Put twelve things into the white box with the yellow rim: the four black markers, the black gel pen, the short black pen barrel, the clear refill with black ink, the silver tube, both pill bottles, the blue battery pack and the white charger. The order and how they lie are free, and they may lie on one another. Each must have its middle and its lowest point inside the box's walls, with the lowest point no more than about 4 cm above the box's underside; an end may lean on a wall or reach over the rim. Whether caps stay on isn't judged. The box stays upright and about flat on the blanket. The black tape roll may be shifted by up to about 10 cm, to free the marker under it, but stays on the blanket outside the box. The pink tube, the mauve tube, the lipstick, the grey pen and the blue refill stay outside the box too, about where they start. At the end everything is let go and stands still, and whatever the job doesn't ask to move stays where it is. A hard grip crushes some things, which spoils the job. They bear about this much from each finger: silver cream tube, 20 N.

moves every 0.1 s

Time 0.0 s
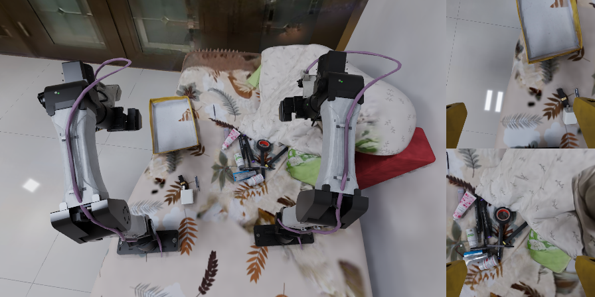C557 R558641370497588547600500505094 L421644359500589545600497506095

L507509496
L513518492
L523531485
L528533483
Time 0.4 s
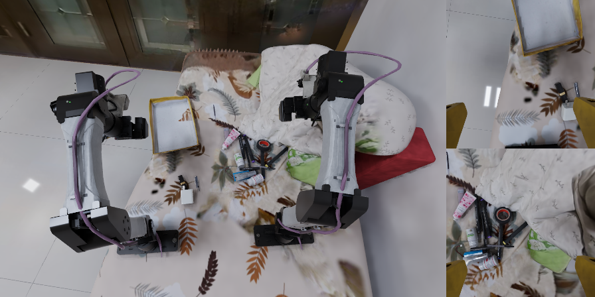C557 R558641370497588547600500505094 L426652355501591541600497504095

L533539481504498502492
L535543482505497502492
L536548482505496502482
L535549483505494502486
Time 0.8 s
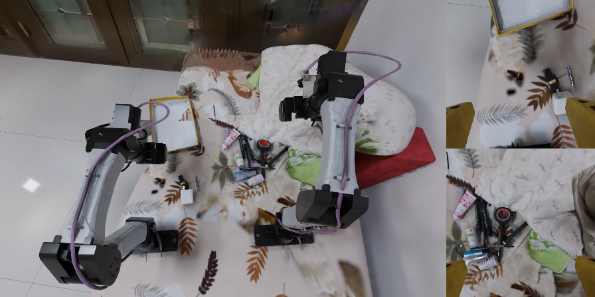C557 R558641370497588547600500505094 L440670345502592540600498498077

L534548485506492501480
L533548486506491501487
L531545487507490500493
L529542489507489500500
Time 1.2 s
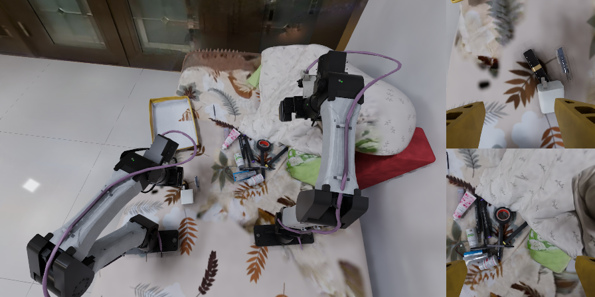C557 R558641370497588547600500505094 L453688336501592539600501495061

L526536491507489499500
L525531493507489499500
L522524495507489499500
L520519495506490499500
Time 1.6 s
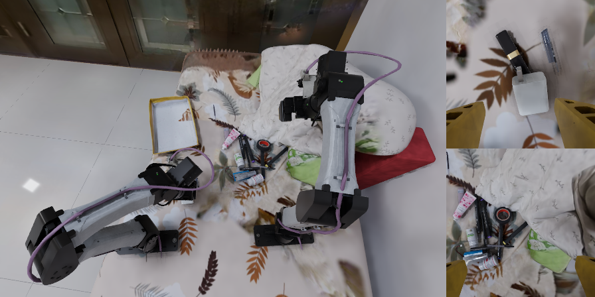C557 R558641370497588547600500505094 L462699331500591541600502497061

L510509500506490499500
L502503503505491499500
L496500505504493500500
L494500503503495501500
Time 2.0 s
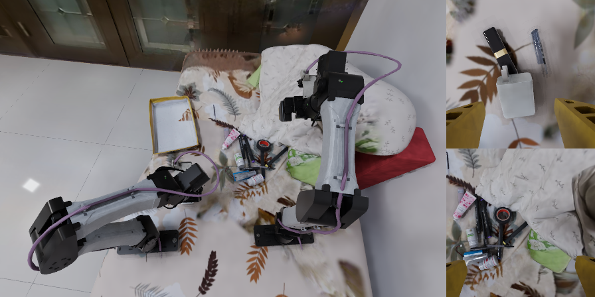C557 R558641370497588547600500505094 L466701331501590543600498502061

L493501502502497502500
L493501501502498503500
L493501501501498503500
L493501501501498503500
L493501501501498503500
L493501501501498503500
L493501501501498503500
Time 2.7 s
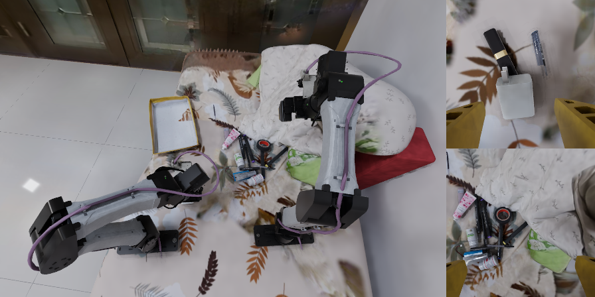C557 R558641370497588547600500505094 L466701331500590544600498503061

L493501500501498503500
L494501500501498503500
L495501499
L496501499
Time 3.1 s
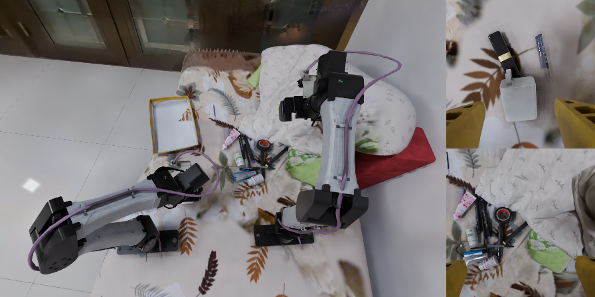C557 R558641370497588547600500505094 L465700331499589545600499505061

L497501498
L497501498
L497501497
L497502497
L497502497
L497502498
L497501498
L498501498
L498501498
L498501498
L498504497
L499506496
L499509495499500501500
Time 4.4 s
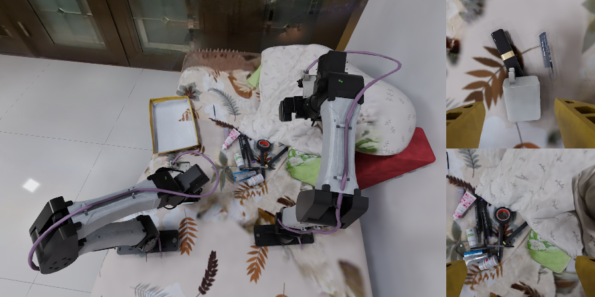C557 R558641370497588547600500505094 L464702331497589545600500506061

L501509496
L503509497500499500500
L504508497
L503507498
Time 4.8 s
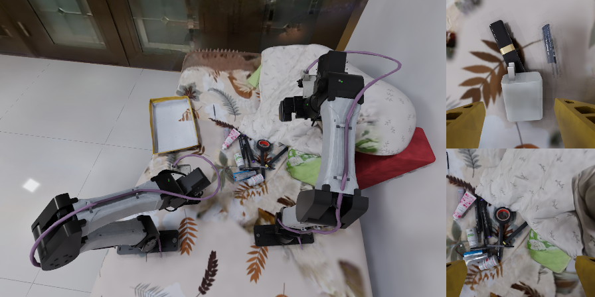C557 R558641370497588547600500505094 L464705330496590544600501507061

L502507498501498499500
L501508499
L501509499
L502509499
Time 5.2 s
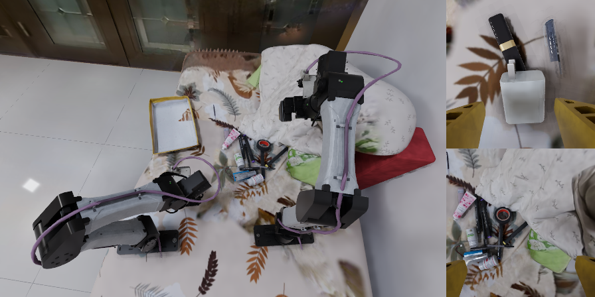C557 R558641370497588547600500505094 L464707329495590544600501509061

L502509500501499500500
L502509500
L502509500
L502508500501499499500
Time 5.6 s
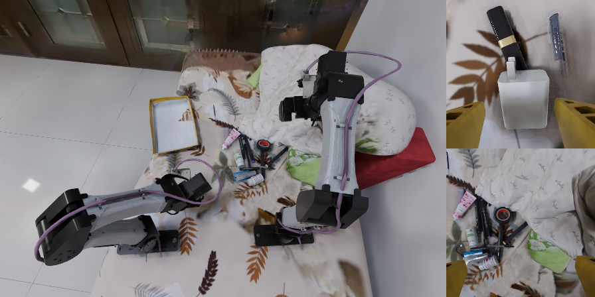C557 R558641370497588547600500505094 L464710329495590544599501510061

L502507500
L502507500
L501508500
L501509499
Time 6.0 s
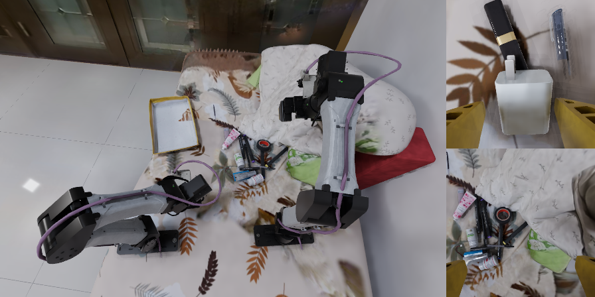C557 R558641370497588547600500505094 L464713329495590544599500511061

L501509499
L501509500
L502509500
L502506500
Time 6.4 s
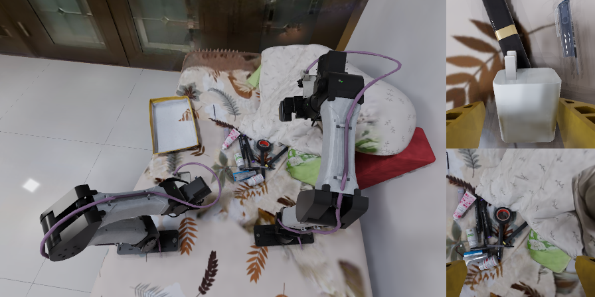C557 R558641370497588547600500505094 L463716329494590544599501511061

L502505500
L502504500
L501506500
L501507500
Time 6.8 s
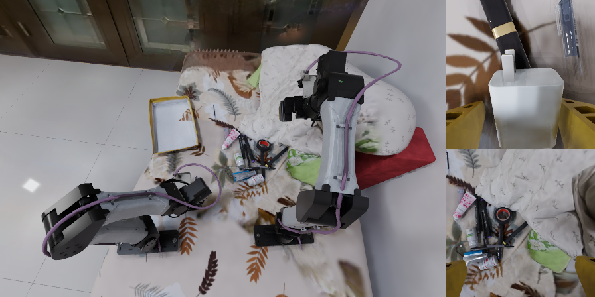C557 R558641370497588547600500505094 L464717329495590544599500511061

L501507500
L502506500
L500507499
L500500500500500500500
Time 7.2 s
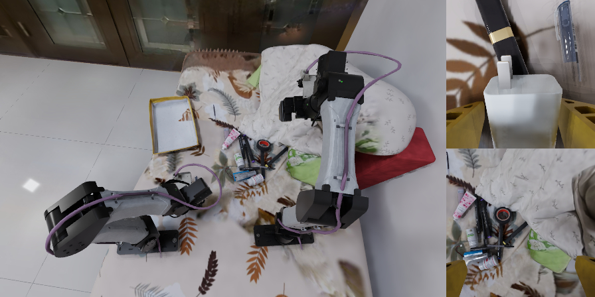C557 R558641370497588547600500505094 L464718330495588546599500512061

L500500500500500500500
hold
hold
L501500498499501500495
L501500498499501500495
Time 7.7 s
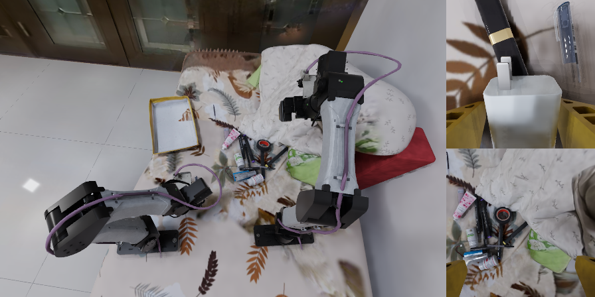C557 R558641370497588547600500505094 L464718330495588547599500512059

L500500499499500500491
L500500499499500500491
L501500498499501500491
L501500498499501500491
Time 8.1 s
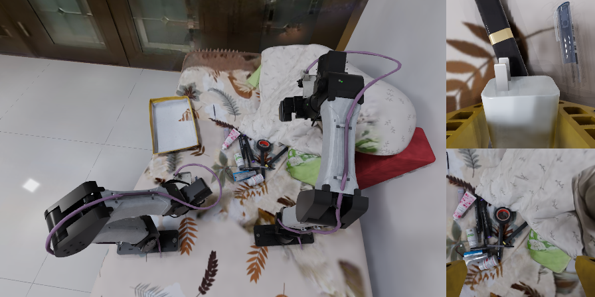C557 R558641370497588547600500505094 L464718330495588547599500512047

L500500499499501500491
L500500499499501500491
L501500498499501500491
L501500498499500500495
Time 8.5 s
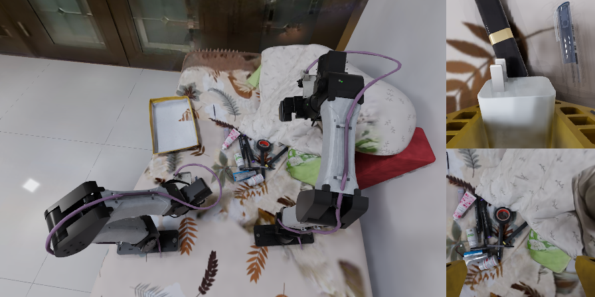C557 R558641370497588547600500505094 L464718330495588547599500512043

L500500498499500500495
L500500499499500500495
L500500499499501500506
hold
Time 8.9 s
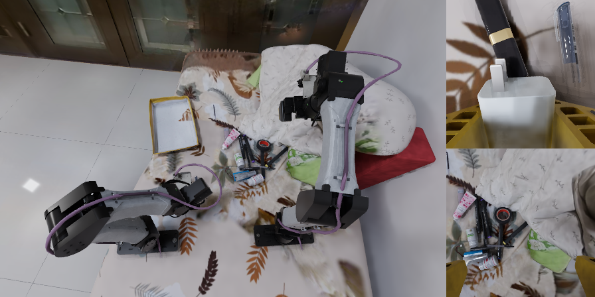C557 R558641370497588547600500505094 L464718330495588547599500512043

hold
hold
hold
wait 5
L500490499
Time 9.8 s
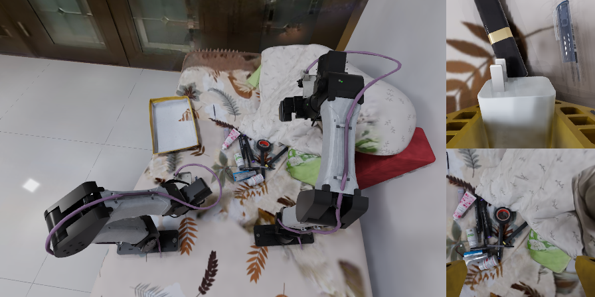C557 R558641370497588547600500505094 L464718330495588546599500511043

L500479499
L501459502499501500500
L503444505499502499500
L497446526496506500500
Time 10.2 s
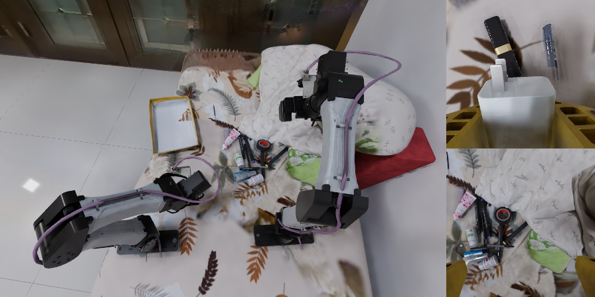C557 R558641370497588547600500505094 L465706332498589546599496511043

L488457543492509502500
L481478561489513504500
L487491570488520503500
L494498576489524500500
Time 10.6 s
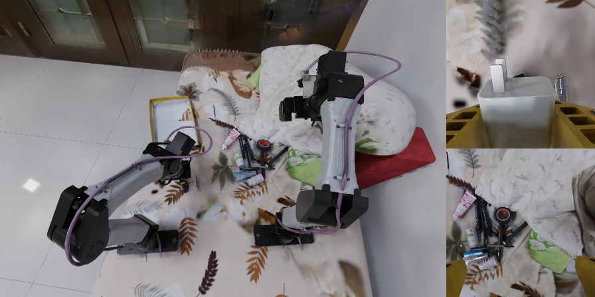C557 R558641370497588547600500505094 L456699350495594533600502510043

L499496582492525498500
L501493584495524496500
L500492582497522497500
L497495573496519498500
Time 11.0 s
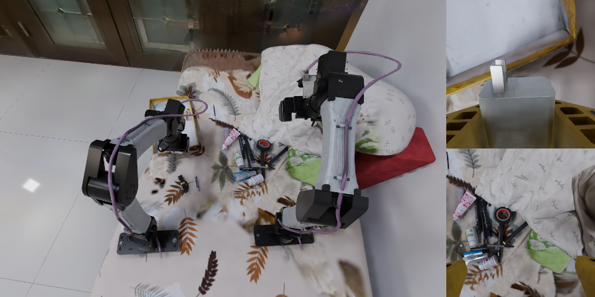C557 R558641370497588547600500505094 L454698377501597526600501492043

L495498565494517499500
L494500558493515500500
L494501553492514500500
L495507544492512500500
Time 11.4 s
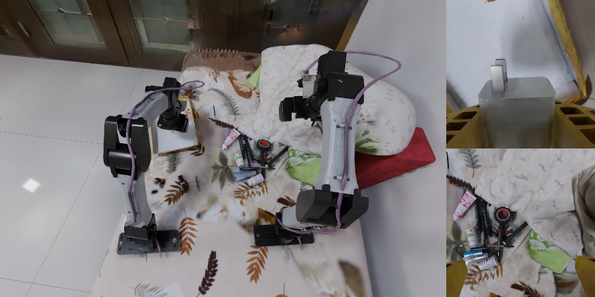C557 R558641370497588547600500505094 L451698398503598520598501480043

L495514538492511500500
L498526523491509500500
L500534514492508500500
L502536505493507500500
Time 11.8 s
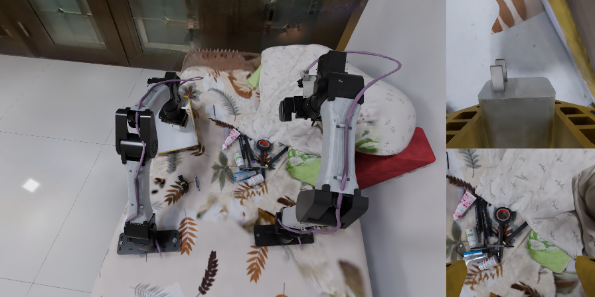C557 R558641370497588547600500505094 L449705406503599513596501472043

L503533504496505499500
L503527506499503499500
L504524507
L503524506
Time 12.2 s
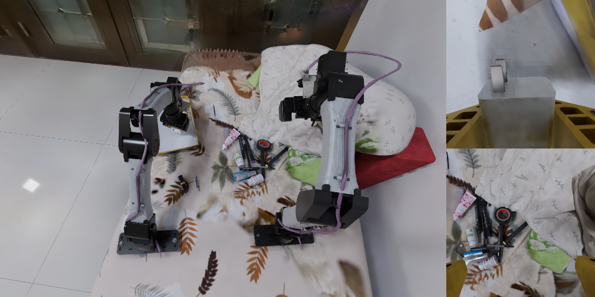C557 R558641370497588547600500505094 L449711406503599510595500469043

L503524505
L503520504
L503515504
L503512503
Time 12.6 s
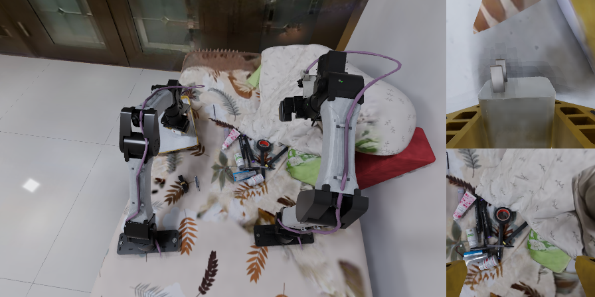C557 R558641370497588547600500505094 L449713406503599511595501468043

L503511503
L503511503
L503511502
L503511502
L503511502
L503511502
L503511502
L503511502
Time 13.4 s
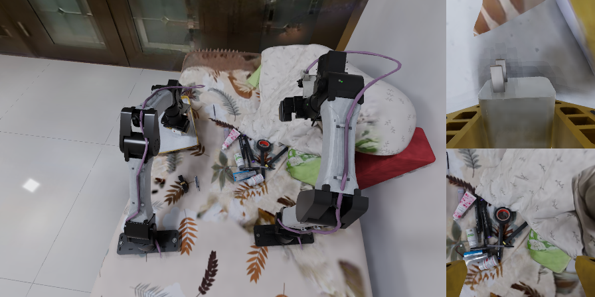C557 R558641370497588547600500505094 L449714407503599511595500468043

L503510502
L502507501
L502502501
L502500501
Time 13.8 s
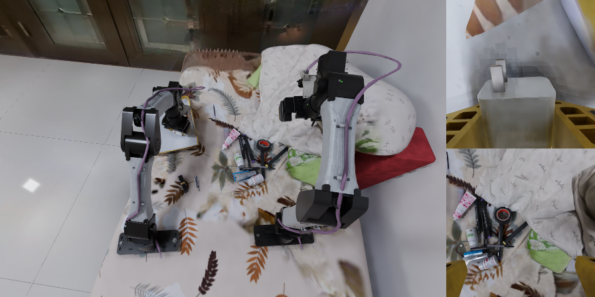C557 R558641370497588547600500505094 L450716407504599510595500468043

hold
hold
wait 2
L501500500500500500514
L501500500500500500511
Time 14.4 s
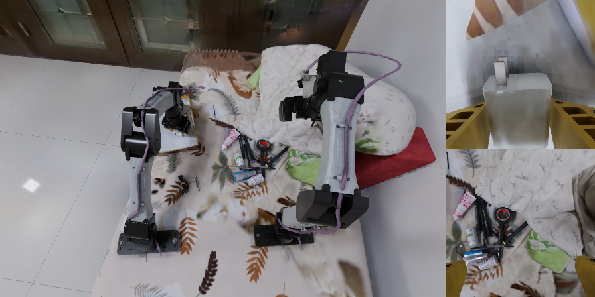C557 R558641370497588547600500505094 L450716407504599510595500468050

L501500500500500500507
L501500499
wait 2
L500487498
L500475498
L505457494503497499500
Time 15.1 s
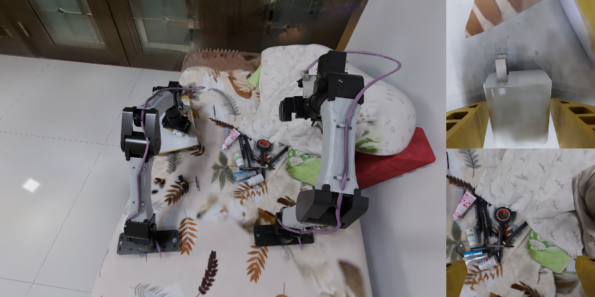C557 R558641370497588547600500505094 L450716407504600509595499468054

L510440493507494498500
L530440483512489497500
L550445473516486497500
L565464464516485497500
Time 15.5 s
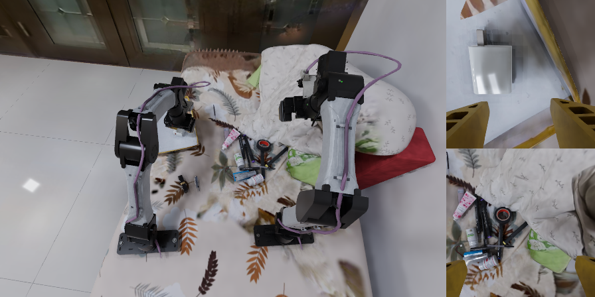C557 R558641370497588547600500505094 L459703398505599516597499475054

L570478468518483498500
L565485475520480498495
L561485479522477499495
L560481482524475499500
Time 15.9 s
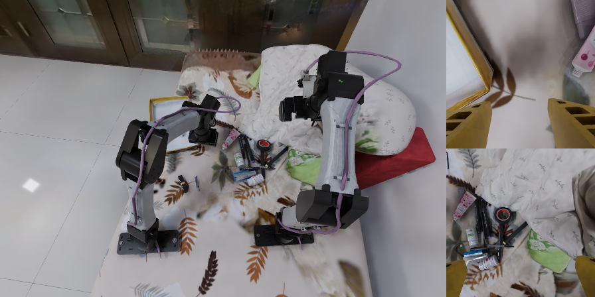C557 R558641370497588547600500505094 L480704384504597525599501483050

L560478482525475498500
L556478482524475498500
L550480483523475499500
L541484486521477500500
